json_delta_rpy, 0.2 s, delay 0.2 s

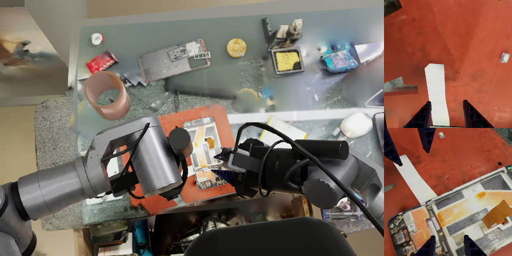R 299 -41 21, 27 74 -62, 94 -34 1, 28. L 293 64 35, 1 -2 -100, 97 22 1, 32. Camera 144 34 1090, 22 -3 -97, -14 -99 0

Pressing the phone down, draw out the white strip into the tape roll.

{"left": {"position": {"x": -2.5, "y": -1.2, "z": -2.3}, "rotation": {"roll": -0.5, "pitch": 0.0, "yaw": 0.7}, "grip": 0.32}}
